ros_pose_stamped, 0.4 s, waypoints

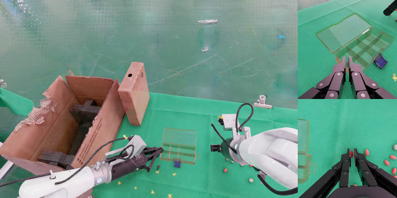R 590 -93 32, 47 8 -88, 17 -99 0, 8. L 532 140 40, 64 -57 -52, -67 -74 0, 4. Camera 227 28 725, 62 24 -75, 22 -97 -12
right_pose: {position: {x: 0.5903, y: -0.0929, z: 0.0323}, orientation: {x: -0.966, y: -0.082, z: -0.243, w: 0.020}}
right_gripper: {position: 0.0084}
left_pose: {position: {x: 0.5321, y: 0.1399, z: 0.0404}, orientation: {x: 0.813, y: -0.311, z: 0.459, w: 0.176}}
left_gripper: {position: 0.0044}

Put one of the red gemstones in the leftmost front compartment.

right_pose: {position: {x: 0.5862, y: -0.0805, z: 0.0397}, orientation: {x: -0.967, y: -0.084, z: -0.242, w: 0.020}}
right_gripper: {position: 0.0000}
left_pose: {position: {x: 0.5286, y: 0.1416, z: 0.0349}, orientation: {x: 0.817, y: -0.311, z: 0.454, w: 0.174}}
left_gripper: {position: 0.0033}
